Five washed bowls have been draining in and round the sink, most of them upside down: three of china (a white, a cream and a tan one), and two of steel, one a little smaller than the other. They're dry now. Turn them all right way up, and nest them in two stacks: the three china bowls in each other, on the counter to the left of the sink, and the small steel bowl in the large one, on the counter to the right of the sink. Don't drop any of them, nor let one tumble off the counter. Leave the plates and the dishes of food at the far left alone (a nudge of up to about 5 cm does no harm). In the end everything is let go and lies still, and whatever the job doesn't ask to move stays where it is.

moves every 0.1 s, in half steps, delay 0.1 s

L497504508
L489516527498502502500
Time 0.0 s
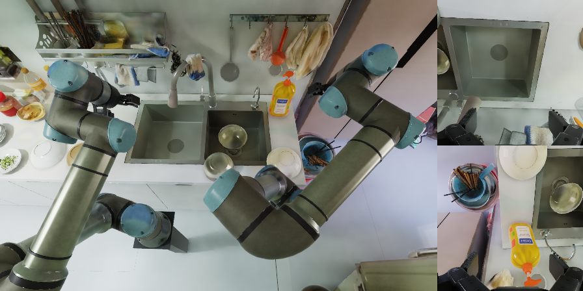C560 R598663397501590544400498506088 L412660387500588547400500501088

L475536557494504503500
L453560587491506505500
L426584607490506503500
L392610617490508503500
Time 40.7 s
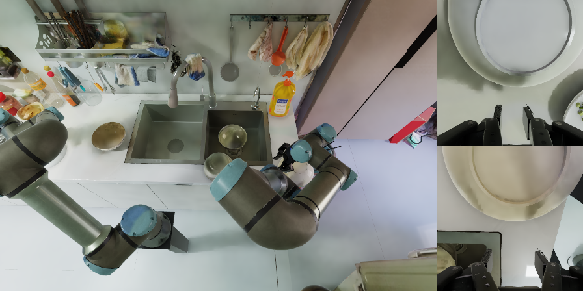C560 R568747363459591500500500400056 L247747406466592522445500417029

R528504487500458500500
R528504487500458500500
R528502487500460500500
R528504487500458500500
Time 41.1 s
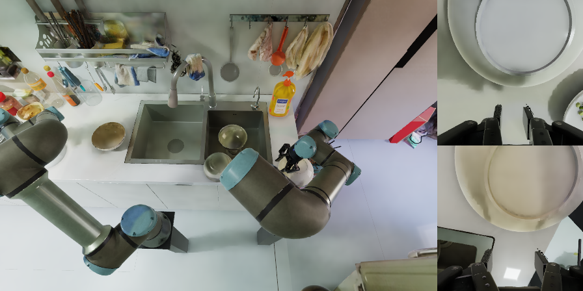C560 R572748361460591490526500403056 L247747406466592522445500417029

R528504487500458500500
R528504485500458500500
R528502485500460500500
R530502488500460500500
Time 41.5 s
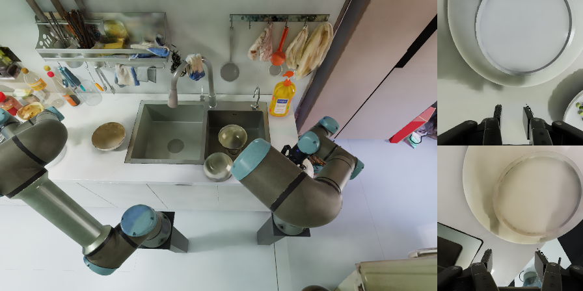C560 R577749358464591481547500412056 L247747406466592522445500417029

R528504487500458500500
R530504488500458500500
R528504487500458500500
R530504490500458498500
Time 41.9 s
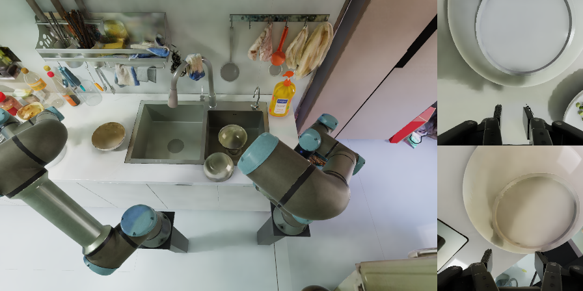C560 R582749356470591472568500426056 L247747406466592522445500417029

R528504489502458498500
R530504488502458500500
R530502488500460500500
R530504488500460500500
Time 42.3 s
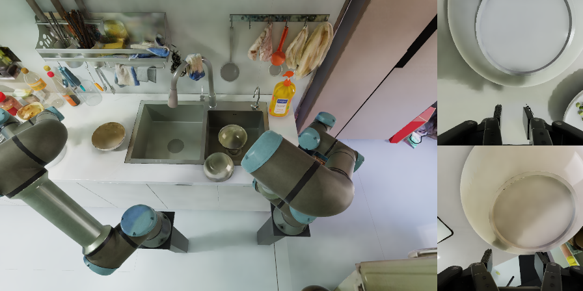C560 R587750354478591466584500446056 L247747406466592522445500417029

R530504490500460500500
R530504488500458500500
R528504487500458500500
R528504487500458500500
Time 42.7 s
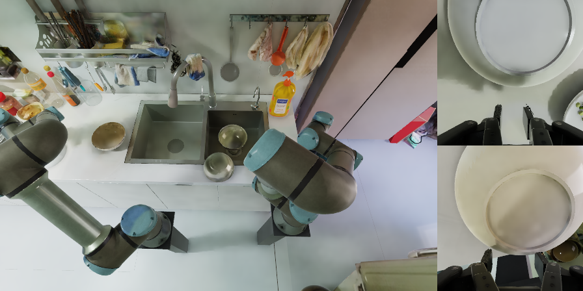C560 R592751351487591461595500469056 L247747406466592522445500417029

R528504487500458500500
R528504487500458500500
R526504487500460500500
R526504489500464500500
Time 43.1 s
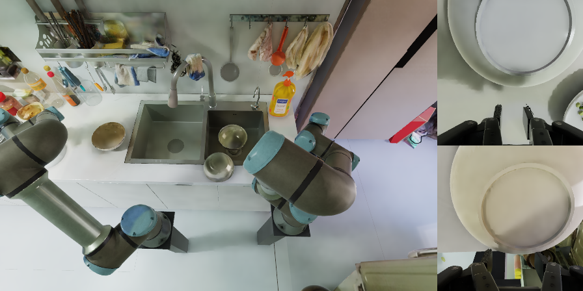C560 R598752349499591459600500498056 L247747406466592522445500417029

R517504492500474500500
R517502494500476500500
R515502494500476500500
R519502492500474500500
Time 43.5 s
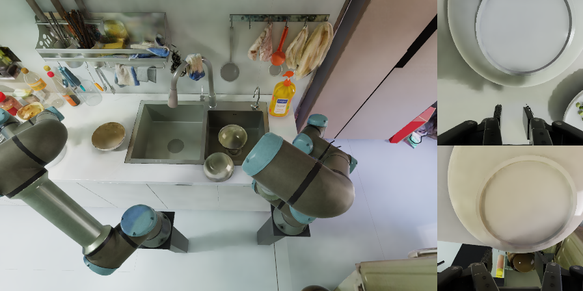C560 R601752347505591459599500513056 L247747406466592522445500417029

R511502495500482500500
R511502495500484500500
R511502495500484498500
R513502494500482498500
